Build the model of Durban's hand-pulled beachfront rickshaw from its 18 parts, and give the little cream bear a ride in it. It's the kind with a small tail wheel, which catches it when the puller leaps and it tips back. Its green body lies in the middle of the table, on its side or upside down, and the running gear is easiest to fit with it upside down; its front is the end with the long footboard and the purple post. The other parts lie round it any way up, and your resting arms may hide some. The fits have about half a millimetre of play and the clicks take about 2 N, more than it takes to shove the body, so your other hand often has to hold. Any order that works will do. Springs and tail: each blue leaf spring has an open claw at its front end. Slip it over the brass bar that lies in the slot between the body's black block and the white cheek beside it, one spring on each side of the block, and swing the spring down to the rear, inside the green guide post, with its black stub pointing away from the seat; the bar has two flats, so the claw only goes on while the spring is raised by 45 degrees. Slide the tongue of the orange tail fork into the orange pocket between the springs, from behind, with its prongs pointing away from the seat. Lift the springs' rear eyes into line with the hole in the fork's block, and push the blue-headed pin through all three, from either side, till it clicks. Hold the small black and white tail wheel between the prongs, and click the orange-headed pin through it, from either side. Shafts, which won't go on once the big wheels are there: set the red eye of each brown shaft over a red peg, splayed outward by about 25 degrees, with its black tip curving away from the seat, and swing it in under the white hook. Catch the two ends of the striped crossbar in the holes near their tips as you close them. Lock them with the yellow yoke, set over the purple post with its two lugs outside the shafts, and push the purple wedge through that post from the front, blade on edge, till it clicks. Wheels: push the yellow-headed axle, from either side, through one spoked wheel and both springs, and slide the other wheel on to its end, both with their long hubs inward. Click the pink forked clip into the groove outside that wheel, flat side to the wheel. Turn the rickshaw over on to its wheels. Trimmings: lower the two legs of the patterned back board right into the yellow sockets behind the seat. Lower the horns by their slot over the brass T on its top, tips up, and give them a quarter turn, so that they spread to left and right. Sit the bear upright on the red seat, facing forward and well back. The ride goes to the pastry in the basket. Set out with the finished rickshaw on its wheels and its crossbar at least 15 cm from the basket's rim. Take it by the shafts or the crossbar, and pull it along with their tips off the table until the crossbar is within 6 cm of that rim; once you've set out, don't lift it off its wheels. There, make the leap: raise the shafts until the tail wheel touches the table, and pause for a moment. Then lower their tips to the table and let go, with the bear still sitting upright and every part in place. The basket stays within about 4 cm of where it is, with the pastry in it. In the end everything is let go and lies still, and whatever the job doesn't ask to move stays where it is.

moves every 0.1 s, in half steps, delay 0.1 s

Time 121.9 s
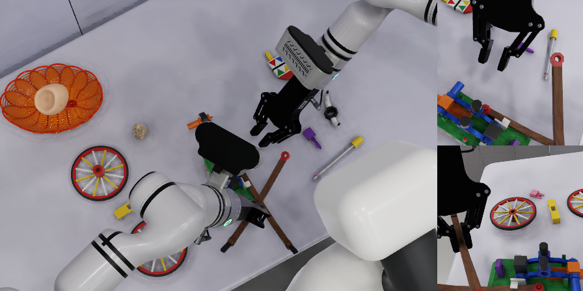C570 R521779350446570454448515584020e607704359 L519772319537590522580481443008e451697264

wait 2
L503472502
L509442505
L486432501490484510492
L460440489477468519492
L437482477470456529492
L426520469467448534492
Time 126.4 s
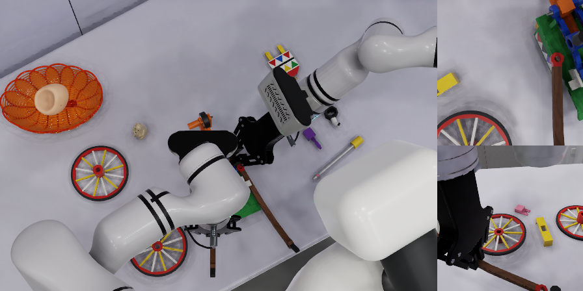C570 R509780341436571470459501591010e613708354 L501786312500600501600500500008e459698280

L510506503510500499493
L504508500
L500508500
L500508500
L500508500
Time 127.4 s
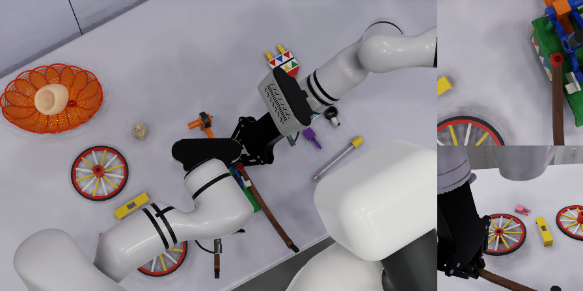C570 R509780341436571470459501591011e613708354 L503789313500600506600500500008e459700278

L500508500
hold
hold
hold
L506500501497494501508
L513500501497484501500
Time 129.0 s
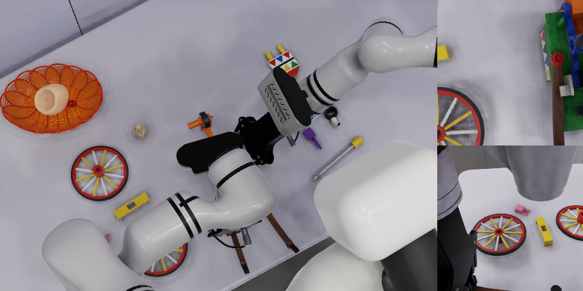C570 R509780341436571470459501591011e613708354 L509790314499600503596500529009e466705282

L505498503
hold
hold
hold
R500500500500500500514 L499498502500500500514
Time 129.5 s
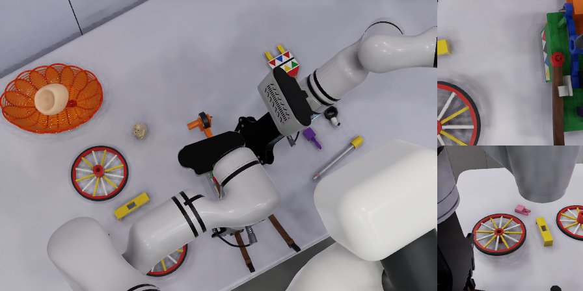C570 R509780341436571470459501591011e613708354 L510790314499600503594500533009e467706283

R500500500500500500510 L499498502500500500510
R507492504500500500508 L500490500500500500506
R513484505 L498480499
R523476511 L498464499
R531470514 L498456499
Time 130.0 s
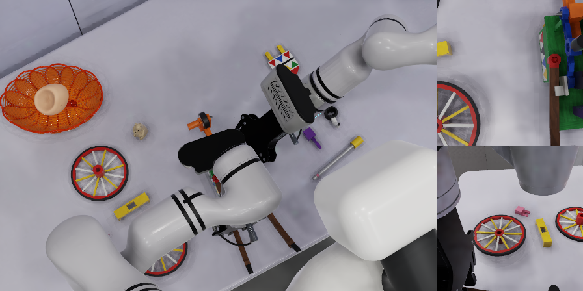C570 R510778342436571470459501591019e614707355 L511788314499600503594500533019e467705283

R530486520486518488500 L499466490504518493500
R525506524474534478500 L499482481509536484500
R526516531463548467500 L495486469516550477500
R530520536454562460500 L494484462521562473500
R529520538456566461500 L491484456524562475500
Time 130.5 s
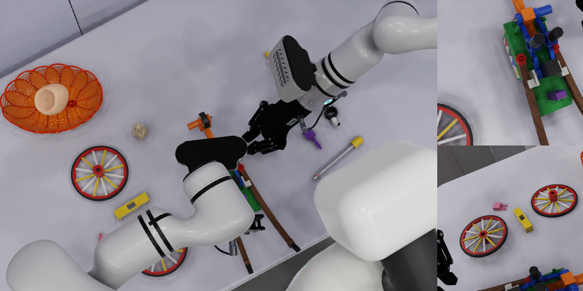C570 R517777348441576472490528595019e616702358 L512779311514598510599486500019e457700273

R532520537458568462500 L493484457528558475500
R534520538459570460500 L494484455533558475500
R533522540461572459500e483494506 L493484457535556476500
R531520539465574461500e484498504 L493482457538552478500
R528520535465574464500 L492482458540548479500
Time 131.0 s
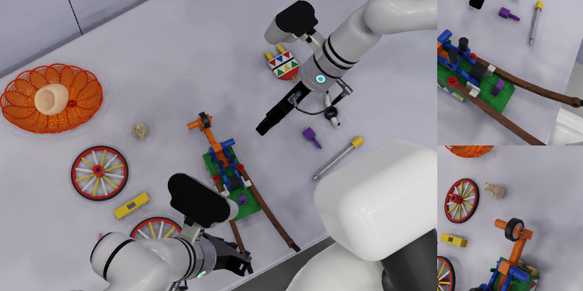C570 R525782357452584476561552560019e613699361 L512774301544587521575477437019e445690242

R528520535467576465500 L493484461539540481500
R528518535470578464500 L496484467538536483500e527504418
R529520533472578465500 L499488474530524485500
R530520536473578466500 L504492477519514488500
R530520536478580466500 L504494489508506493500
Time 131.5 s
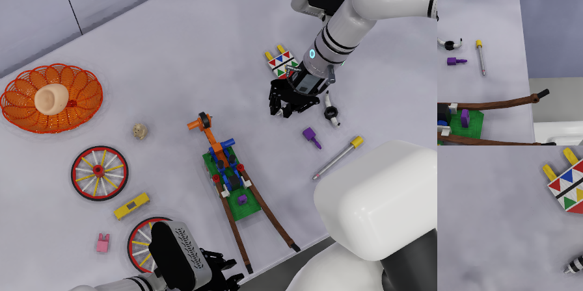C570 R531787365463591480593536493019e608697362 L511771293562574528547494412019e448687224

R528518535480582467500 L503498495
R525516528484570472500e476508498
R523516525488560477500e477510496
R514512515491546483500
R511508513494534487500
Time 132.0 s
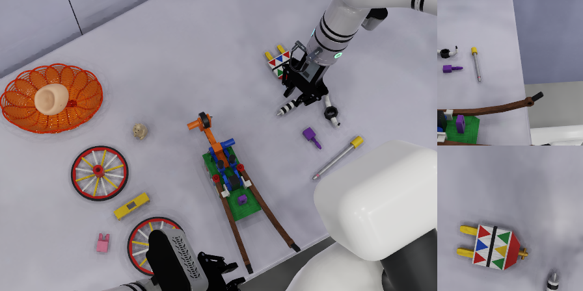C570 R539791374477596485567505426019e602697363 L511771292565571529545496411019e450688221

R506504506497516494500
hold
hold
hold
R498520496
R493540492
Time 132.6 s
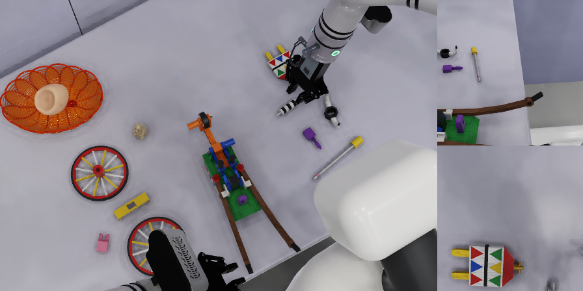C570 R539793376479597485559501419019e600697363 L511771292565571529545496411019e450688221

R492542491
R489534491
R492518498
R496506500
hold
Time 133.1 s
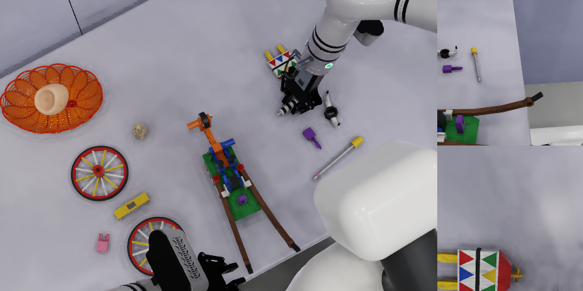C570 R538800374479597485559500419019e597701360 L512770292565571529545496411019e450688221

hold
hold
R499502502
R500502500500500500480
R500500500500500500480
R500500500500500500490
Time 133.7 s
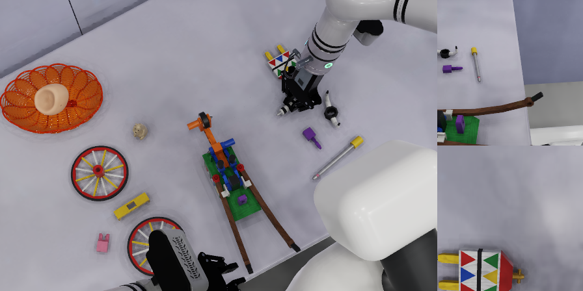C570 R538800374479597485559500419011e596701361 L511770292565571529545496411019e450688221

R500500500500500500490
R500500500500500500490
hold
R500492500
R500484500
R502470501
R503460502
R498458476498502499490
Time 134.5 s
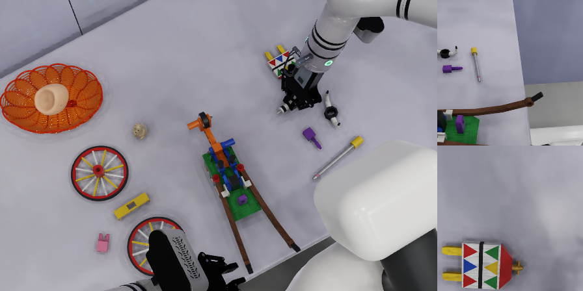C570 R537796374479597485559500419011e598700361 L512770292565571529545496411019e450688221

R493464448495506497490
R492464410491506495490
R490462393491506495490
R486462381490506494490
R486468381491508492490
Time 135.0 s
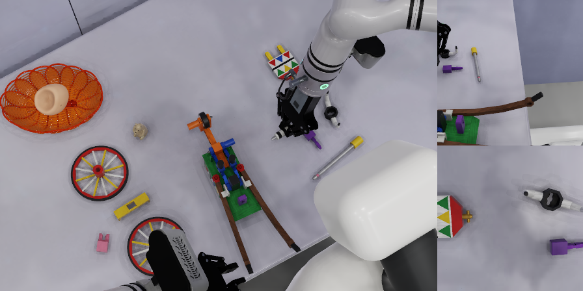C570 R534786354480596480553493416011e601698362 L512770292565571529545496411019e450688221

R482472376490506494490e475528483
R481476373489504496490e467536476
R482484372490506494490
R480488371490506494490
R479494384491504495490
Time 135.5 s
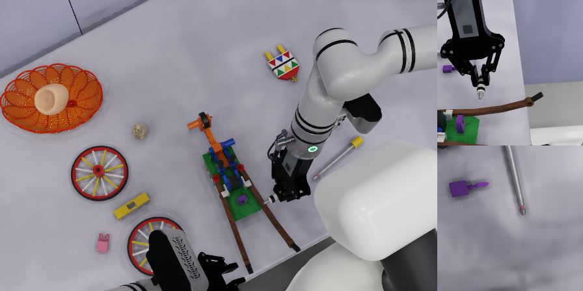C570 R530780323484595472544482412011e594704358 L512770292565571529545496411019e450688221

R484498400491504495490e459550446
R488502426493502496490e473550447
R490504441495504497490
R495504472
R501502491
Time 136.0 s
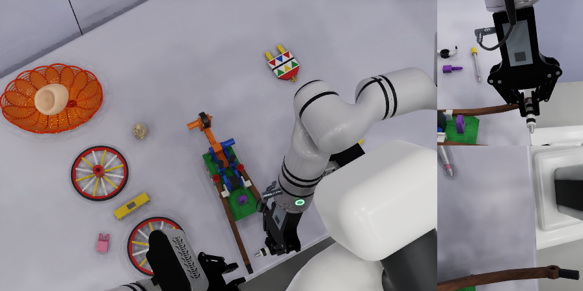C570 R526780303486593467540475412011e586712349 L512770292565571529545496411019e450688221

hold
hold
hold
R502506501 L477482500485490503500
R502512501 L454466503472478505500
R502516501 L436458518456466512500
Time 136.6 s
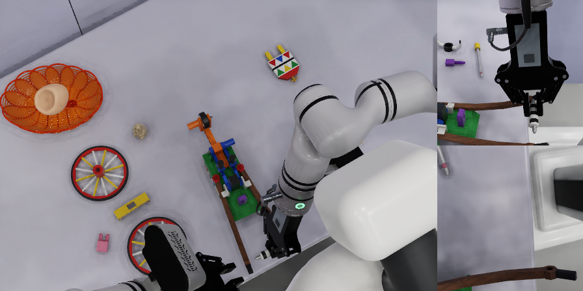C570 R526781302487594467540475412011e585713348 L509768292563573527550489414019e448684224

R499518502e511520481 L433458528442454517500
R499518502e511522477 L443468546445452523500
R501518498 L456478556448450525500e482456619
R500510500 L479492569452448527540e497482641
R500504500 L496504579455446529540
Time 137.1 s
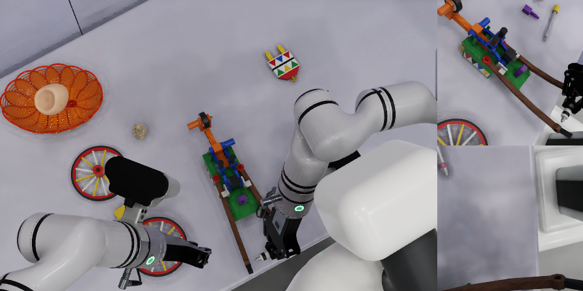C570 R526784302487594467540475412011e587716345 L496761301542590510586465463024e443669247

L520520590461446531534
L533530598463444532515
Re505508491 L552540597469448530506
Re506510490 L563546594473452531500
L564546574480466526500
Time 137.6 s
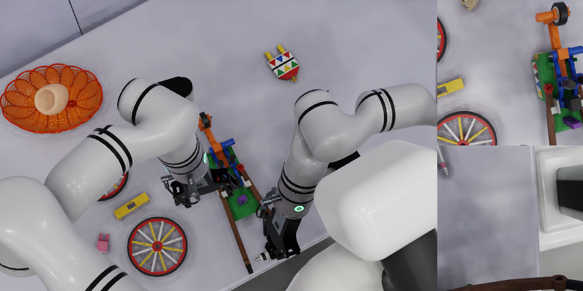C570 R526785302486594467540475412011e587717344 L501769325515599493595487527063e457671288

L560542556486476520500e622546580
L536548526492488509500e572550535
L516556505
L502548497
L499538497
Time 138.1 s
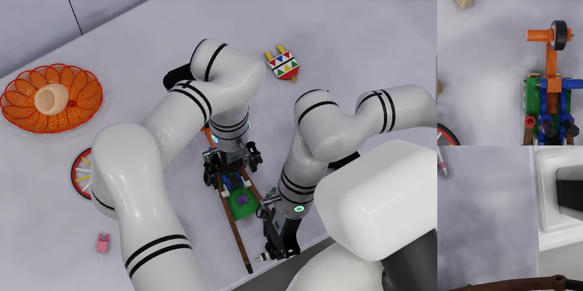C570 R526785302486594467540475412011e587717343 L510781335506599486591500542063e478680304

L500518500
L498506499
hold
hold
R499500502499500502490 L500510500
L498518499
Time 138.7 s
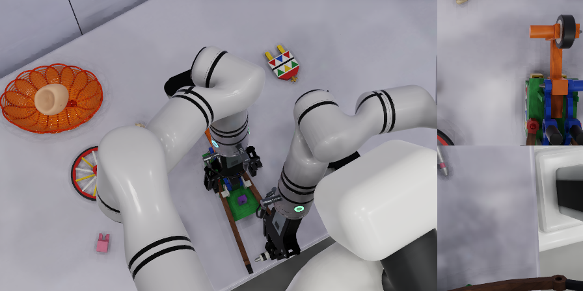C570 R526785302486594467540475412011e587717343 L510785334506599486591500542063e479683304

L499518497
L499514497
L501512498
L498512499
L498512499
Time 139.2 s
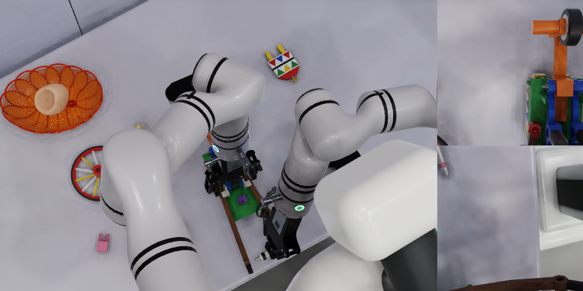C570 R526785303486593467540475412011e588717343 L510788334506599486591500542063e480685303

L498512499
L500506500
hold
L497502501
hold
L500502500500500500495
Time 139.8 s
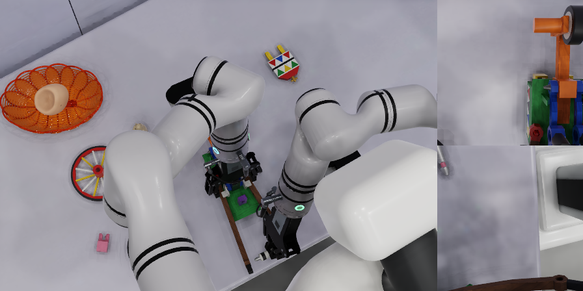C570 R526785303486593467540475412011e588717343 L510790334506599486591500542063e480687303

L500500500500500500495
Re501506491 L500500500500500500495
Re501506491 L500502500
hold
hold
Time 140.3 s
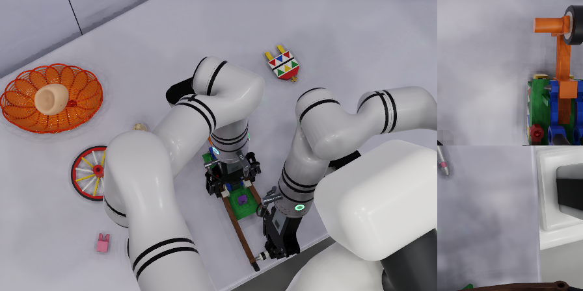C570 R526785303486593467540475412011e588718342 L510790334506599486591500542058e480687303

L500500500500500500495
L500500500500500500495
L500502500500500500494
L498502499500500500495
hold
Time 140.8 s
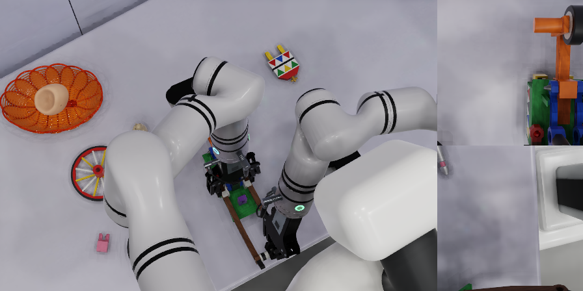C570 R526785302486593467540475412011e588718342 L510791334506599486591500542055e480687303

hold
L500500500500500500506
hold
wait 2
L500500500500502500514
L500500500500502500509
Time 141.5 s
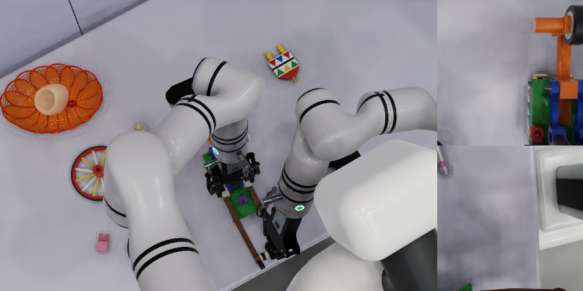C570 R526785303486593467540475412011e588718342 L510791334506599486591500542055e480687303

L499492502500500500507
L499482502
L500476504
L501474505
L500468504
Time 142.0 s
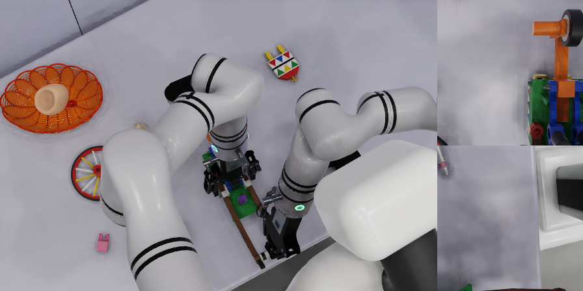C570 R526785303486593467540475412011e588718342 L510788334506599486591500541063e479685303

L499460506
R498500499500500500514 L498456508
R500500500500500500510 L498456508
R501490503500500500507 L478452499
R503480506 L457448491
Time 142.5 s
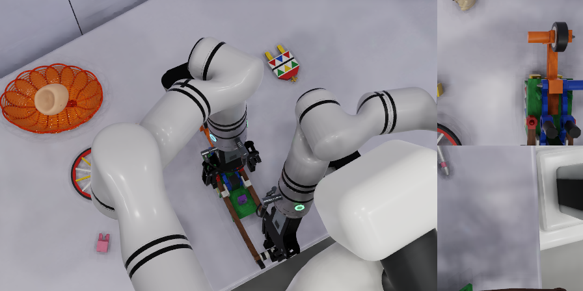C570 R526785303486593467540475412020e588718342 L509779335506599486591500541063e476680302

R506466510 L423460481508534493500
R508458514 L406474475518570485500
R487458527504502514500 L392492475525580485463e391506397
R468462539508506526500 L391502476530582485463e404516387
R448454558512510539500e547518490 L393516470530582488473
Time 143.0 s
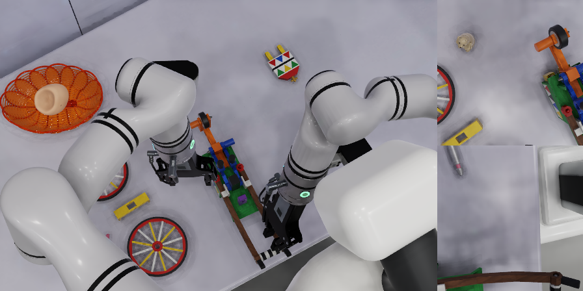C570 R525776307479593469541479411020e589716345 L490772330511599496599488488043e457676288

R435442569516512548500e557524478 L393522470532580493492
R440446564514516543500 L394534471533582496500
R450452554513512538500 L399542471534580497500
R473474531507506520500 L438528480520544498500e489530438
R483484522504506514500e517512482 L453532482508516498500e499532465
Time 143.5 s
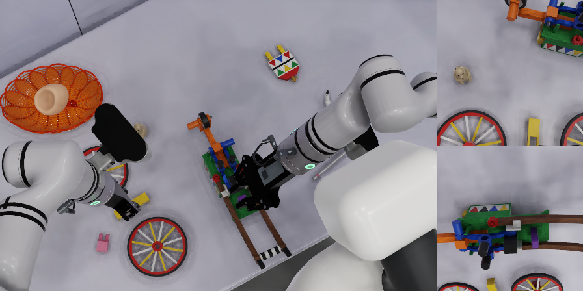C570 R511763321446582483536504407020e601720342 L465779323519597512562497421026e445681263

R481482521505504515500e516512480 L451544488508516498500
R486486513503504511500 L454550483503506499500
R495494501 L476540493
L496520502
L502506501
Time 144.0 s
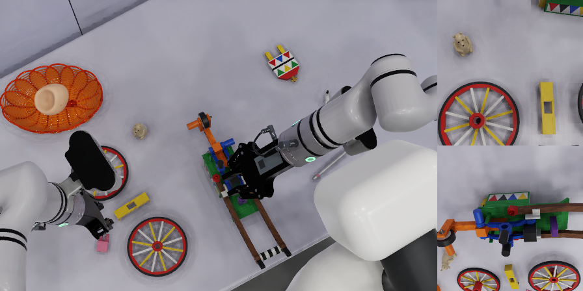C570 R508760325440578487533509406020e603722339 L455789319521597514555500416026e446689259

hold
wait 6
L517522514
L533546526
L531548518
L517534507
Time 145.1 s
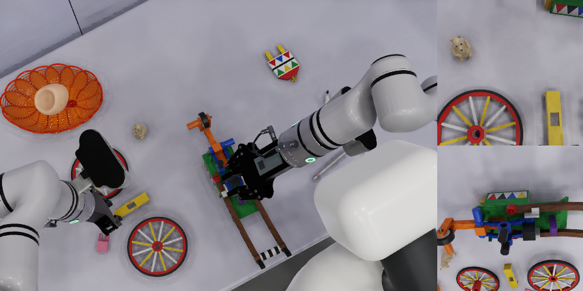C570 R508760324439578486533509406020e603722339 L459795323521597515555501417026e448692262

L503518499
L503508499
hold
hold
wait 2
L498502499502502501474
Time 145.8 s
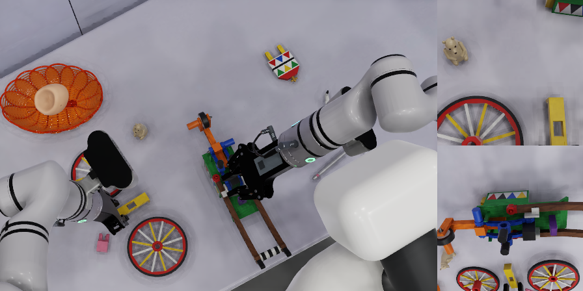C570 R508760324439578486533509406020e603722339 L460798323521597514555500416026e449695264

L500502500502500501474
L501502498500500500485
L499500497500500500485
L499500497500500500486
hold
